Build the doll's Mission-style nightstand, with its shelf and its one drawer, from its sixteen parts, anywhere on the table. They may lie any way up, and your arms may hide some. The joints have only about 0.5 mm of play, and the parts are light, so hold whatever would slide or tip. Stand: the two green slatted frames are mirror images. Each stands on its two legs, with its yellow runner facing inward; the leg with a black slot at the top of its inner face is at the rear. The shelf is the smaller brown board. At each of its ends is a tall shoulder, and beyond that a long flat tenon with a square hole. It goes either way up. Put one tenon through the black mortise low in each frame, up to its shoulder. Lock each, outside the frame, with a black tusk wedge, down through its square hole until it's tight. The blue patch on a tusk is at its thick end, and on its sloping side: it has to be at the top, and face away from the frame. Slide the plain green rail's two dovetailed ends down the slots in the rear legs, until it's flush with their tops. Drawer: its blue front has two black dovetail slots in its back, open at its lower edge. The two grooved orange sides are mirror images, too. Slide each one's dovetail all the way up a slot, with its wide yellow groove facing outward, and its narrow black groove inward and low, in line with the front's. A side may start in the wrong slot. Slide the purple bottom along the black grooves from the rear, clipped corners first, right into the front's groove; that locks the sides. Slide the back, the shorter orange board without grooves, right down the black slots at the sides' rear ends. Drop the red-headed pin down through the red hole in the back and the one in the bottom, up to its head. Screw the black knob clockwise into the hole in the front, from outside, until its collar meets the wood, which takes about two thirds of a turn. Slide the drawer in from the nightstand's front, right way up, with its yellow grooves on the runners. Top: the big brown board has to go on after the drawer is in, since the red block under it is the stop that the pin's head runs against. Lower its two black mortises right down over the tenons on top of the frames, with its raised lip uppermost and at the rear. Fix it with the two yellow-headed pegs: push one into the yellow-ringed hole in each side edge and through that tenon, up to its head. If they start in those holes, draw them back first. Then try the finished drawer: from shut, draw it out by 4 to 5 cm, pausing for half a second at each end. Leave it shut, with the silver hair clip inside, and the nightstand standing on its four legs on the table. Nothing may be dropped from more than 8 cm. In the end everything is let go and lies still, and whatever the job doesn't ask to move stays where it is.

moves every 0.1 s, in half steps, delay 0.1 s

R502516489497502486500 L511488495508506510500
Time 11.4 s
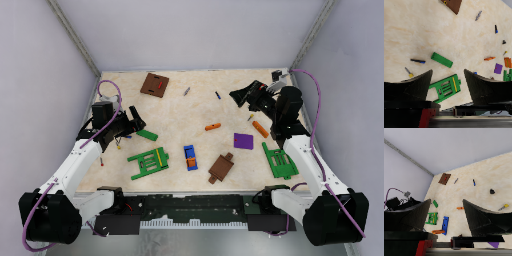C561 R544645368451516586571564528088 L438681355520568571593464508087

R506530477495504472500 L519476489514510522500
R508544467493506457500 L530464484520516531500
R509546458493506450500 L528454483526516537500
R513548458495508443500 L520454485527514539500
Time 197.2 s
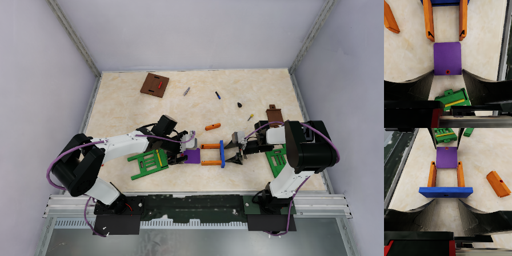C561 R535709330406534500500502600060 L490707329566575500499501400077

R485496497
R484498499
R484498502
R484498502
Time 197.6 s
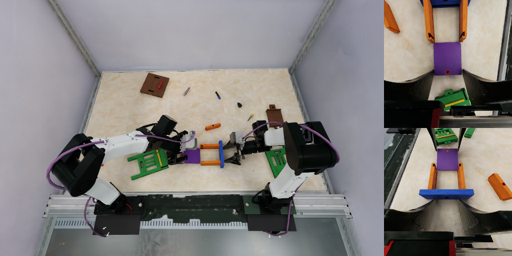C561 R532709329406534499500503600060 L490707329566575500499501400077

R484498502
R489498502
R495498504505502496500
R499498504507502497500
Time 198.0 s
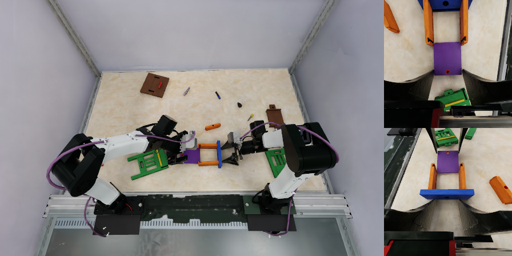C561 R530709329406533499500504600060 L490707329566575500499501400077

R501498503507500497500
R501500503507500497500
R501500503507500497500
R515492503507500497500
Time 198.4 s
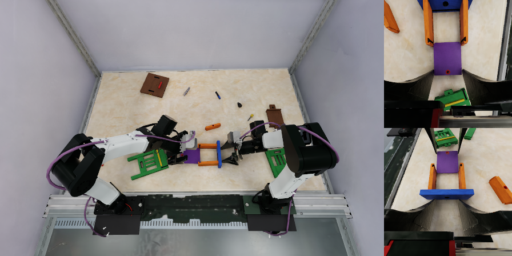C561 R530709329406533499500503600060 L490707329566575500499501400077

R529486503505502496500
R539470517501502496472
R544456535499502494472
R539438543486502488480
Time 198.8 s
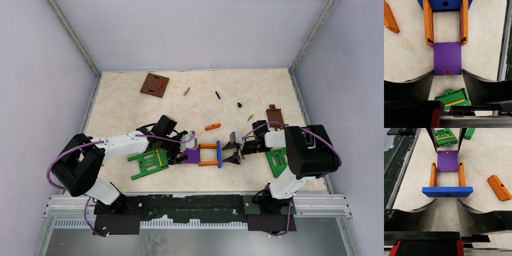C561 R534706332406535501502501600034 L490707329566575500499501400077

R534434532472502481500
R525440512456504475500
R522448500447506472500
R518458491442510468500
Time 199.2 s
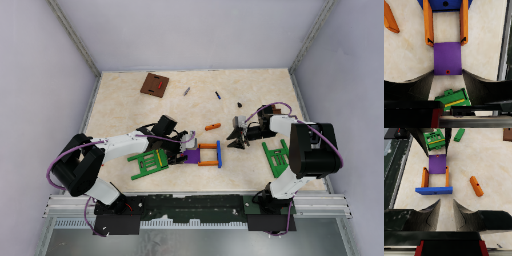C561 R537697340409541501503506600032 L490707329566575500499501400077

R516464487440514467500
R512470486441516465500
R513472487442520464500
R511474491444522462500
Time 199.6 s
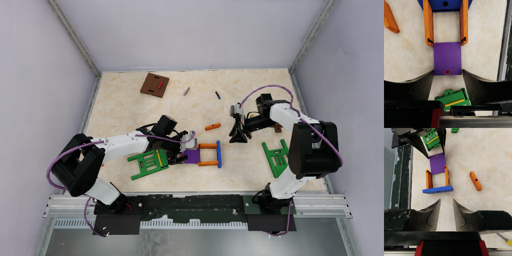C561 R539689342417555495512527595032 L490707329566575500499501400077

R510478492445524460500
R510484492446526462500
R511488491447528460500
R511490491450530459500
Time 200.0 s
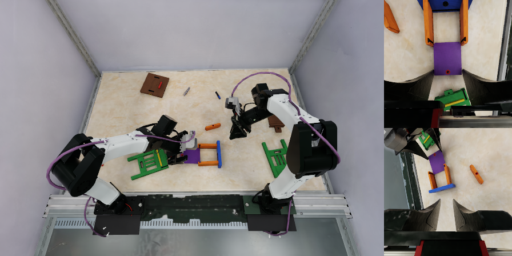C561 R538685343425565492525540588032 L490707329566575500499501400077

R510488492454532457500
R509488494457532457500
R509490494460534456500
R509494494462536456500
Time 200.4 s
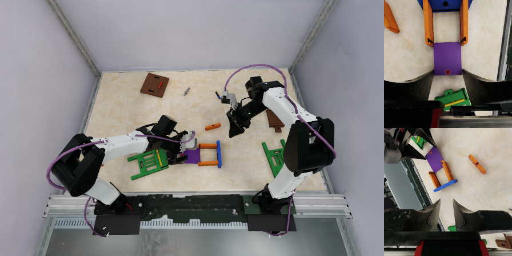C561 R538681343438577489546548575032 L490707329566575500499501400077

R510496492464538457500
R509496494468540454500
R508496496471542454500
R506500494475542454500
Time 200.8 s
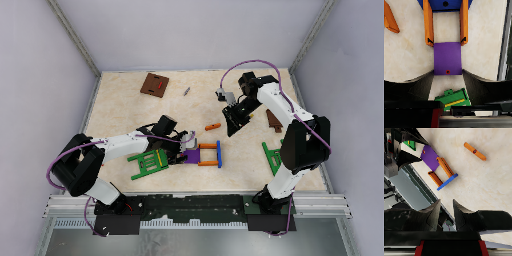C561 R538680342449585488564547561032 L490707329566575500499501400077

R504502493478544454500
R504506493481546456500
R503508495484546456500
R502512497488548456500
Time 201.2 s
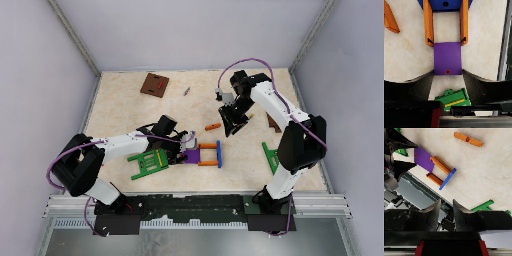C561 R536679341465593489583536542032 L490707329566575500499501400077

R501514498493548457500
R498520496497550457500
R496526495500550457500
R493538493505548460500
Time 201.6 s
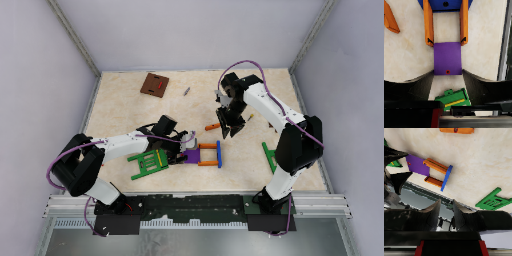C561 R534680339479597492594523526032 L490707329566575500499501400077

R492552490507548461500
R492562487508540470500
R491556492511534476500
R493548500512526482500
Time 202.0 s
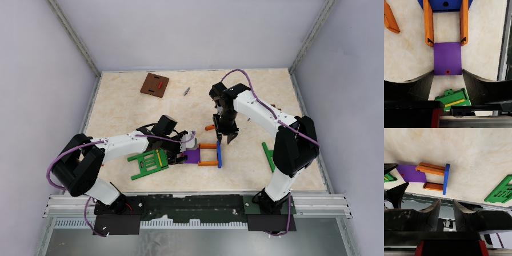C561 R531687334493600494599508509032 L490707329566575500499501400077

R496532507513520487500
R496524509511514491500
R498522506509508494500
R501520503506506494500
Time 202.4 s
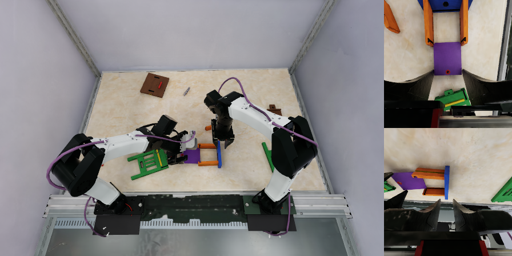C561 R529693333497600497600503501032 L490707329566575500499501400077

R502520501506502494500
R502518501506502494500
R502516501506502494500
R503516499506502494500
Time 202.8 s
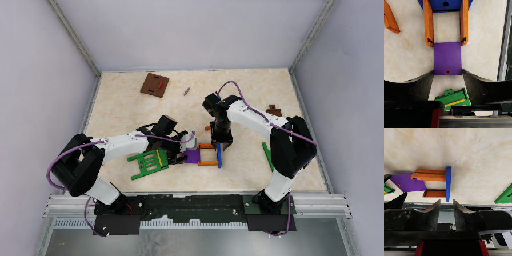C561 R528696332497600497600503500032 L490707329566575500499501400077

R503512502506502494500
R507506504506500494500
R507502507506500494500
R509500508504500493500
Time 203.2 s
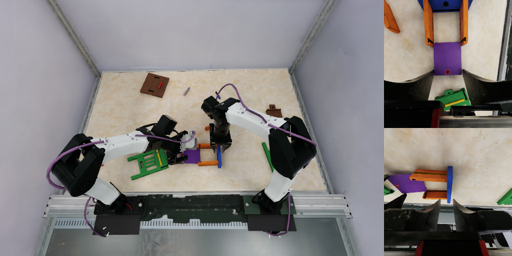C561 R527697331497600498600503500032 L490707329566575500499501400077

R510500507504500493500
R510500507504500493500
R510500507503500495500
R507500504
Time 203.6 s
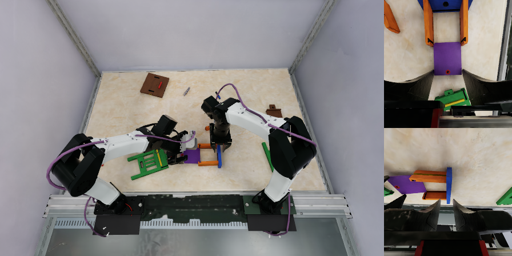C561 R528698331499600499600501500032 L490707329566575500499501400077

R503498502
hold
hold
hold
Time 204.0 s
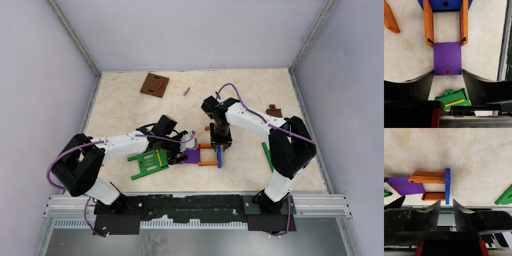C561 R528698332500600500600500500032 L490707329566575500499501400077

hold
R500510500
R502520501
R502526501
R503526499
R502526501
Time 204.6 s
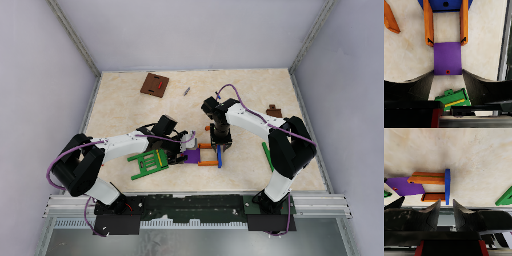C561 R528699331500600500600500500032 L490706329566575500499501400077

R501526503
R502530504498502499500
R503532502
R503534502
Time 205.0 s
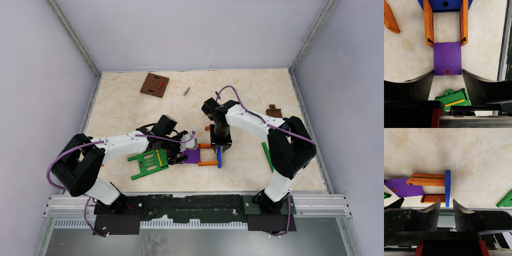C561 R528700332499600501600501500032 L490706329566575500499501400077

R504532501
R504528501
R504526501
R504524501
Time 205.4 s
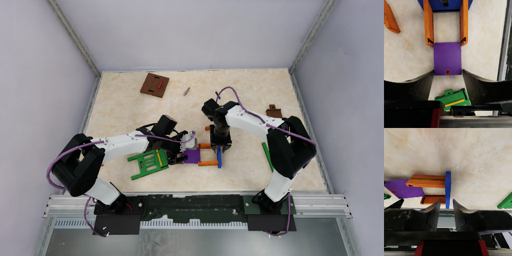C561 R528701332498600502600502500032 L490706329566575500499501400077

R506524499
R506522499
R504512498
hold
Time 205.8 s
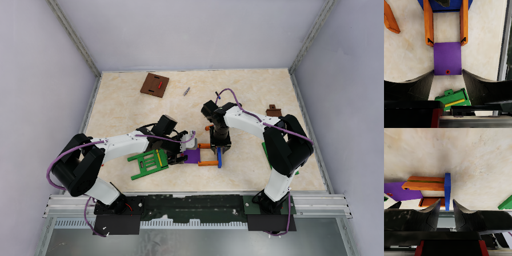C561 R528705331500600499600500500032 L490706329566575500499501400077

hold
hold
hold
R500498500502500501473
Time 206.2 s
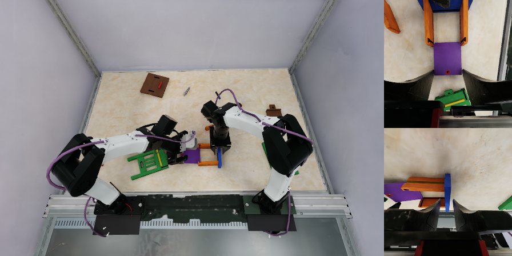C561 R528705332500600500600500500032 L490706329566575500499501400077

R500498500502500501473
R500498500500500500481
R500498500502500501494
R500498500502500501494
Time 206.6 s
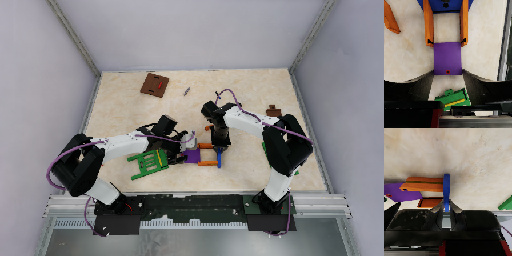C561 R528705332500600500600500500013 L490706329566575500499501400077

R500498500502500501494
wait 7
L492502502
L484502502
L478502500
L474502499
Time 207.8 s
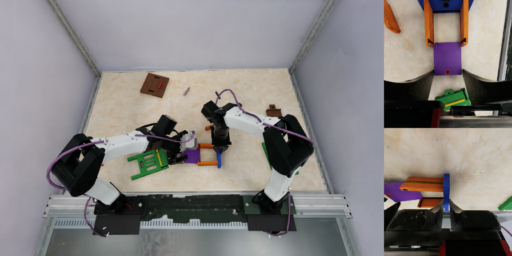C561 R528705331500600500600500500013 L490706330566575500499500400077

L468502498503500502490
L463506497
L463508494
L461514493
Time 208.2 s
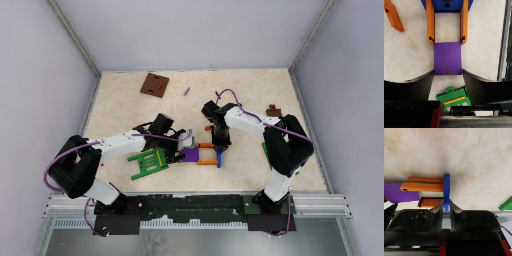C561 R528705332500600501600500498013 L487704331567574502500502400077

R499500497498492499490 L467512488498502506490
R499500497498486499490 L473510482496504507490
R498500499498482499490 L478514476493504507490
R498500499498478499490 L479516474491504506490
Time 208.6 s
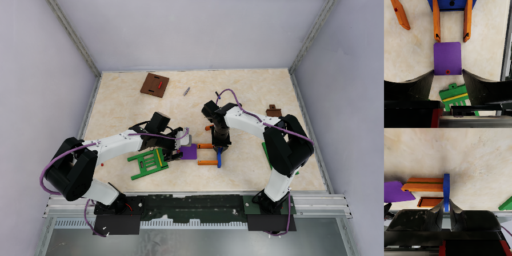C561 R528705332500600501600500500013 L486703333568574504500505400077

R497500498498476499490 L482516476491502506490
R494500498498476499490 L482516476492502504490
R496500499498484499490 L484514477492502504490
R496500499498492499490 L484514477492502504490
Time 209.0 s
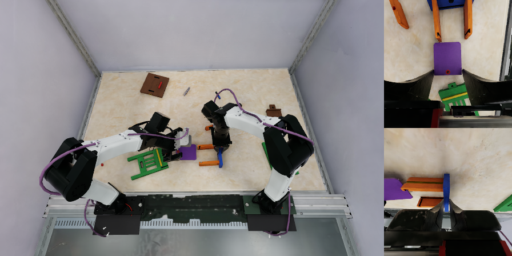C561 R529705332499600500600500508013 L485703332567574504500505400077

R494500501498500499490 L484516477492502504490
R494498501498504499490 L487516479492502504490
R494498501498504499515 L493512486495502504490
R494500501498504499515 L497504493
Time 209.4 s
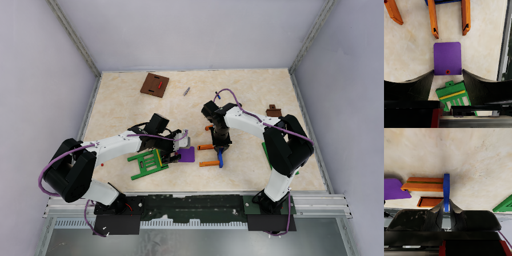C561 R529705332499600500600500508013 L483705330565576501500502400077

R494500501498504499513
R494498501
R497498501
R497498501
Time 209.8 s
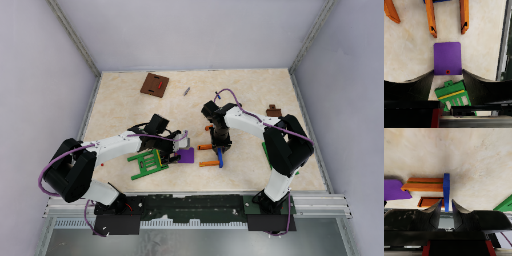C561 R529705332500600500600500507026 L483705330565576501499501400077

hold
R497490501
R498482499
R499472497
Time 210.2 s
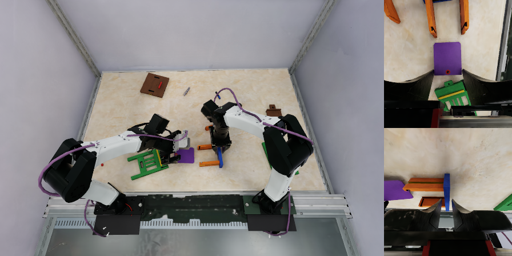C561 R528703332500600500600500506026 L483705330565576501499501400077

R501468496
R502466494
R502472494
R501474496
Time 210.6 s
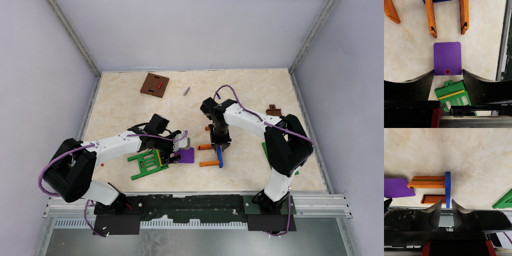C561 R528701333500600500600500506026 L483705330565576501499501400077

R502472497
R501470498
R501466498
R501466498
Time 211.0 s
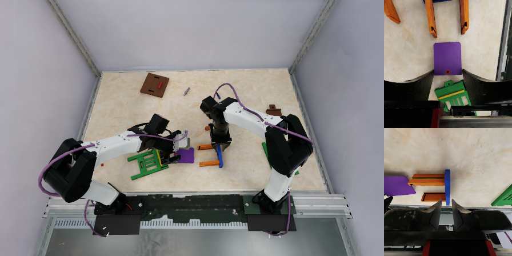C561 R528698332501600498600499506026 L483705329565576501499501400077

R501470498505498503500
R499474497505498503500
R498478499505498503500
R498480499505498503500
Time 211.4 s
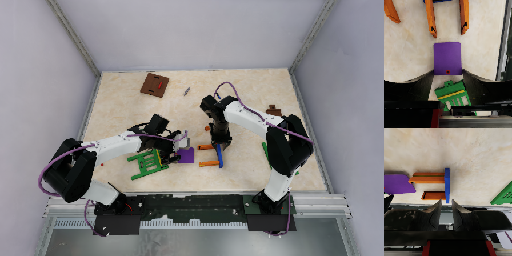C561 R528697332501600498600499506026 L483705329565576501499501400077

R499480502507498504500
R499482502507498504500
R499484502505498503500
R500490500
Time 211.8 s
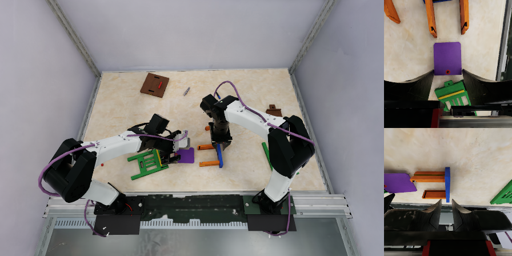C561 R528695332500600500600500506026 L483705329565576501499501400077

hold
hold
hold
hold
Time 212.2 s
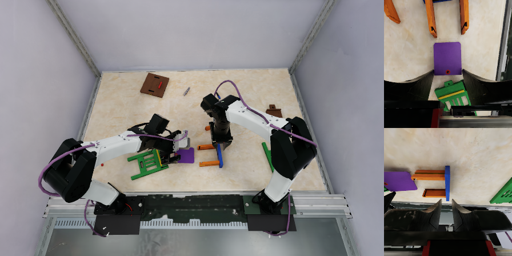C561 R528694332500600500600500506026 L483705329565576501499501400077

hold
R504476501501498503534 L507502493499496497490
R506452502502496504534 L512502482499490497490
R509446504511484512525 L521508480501486496490
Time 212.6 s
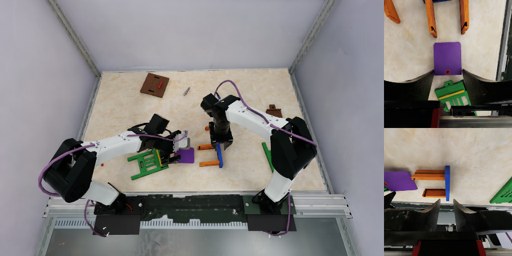C561 R528693332500600500600500507059 L483706329565576501500501400077

R514448504517474521500 L528508483501484496490
R517466499521466526500 L524502500504484498490
R517488497520460528500 L514498512506484499490
R513506499522458529500 L506496516504488501490
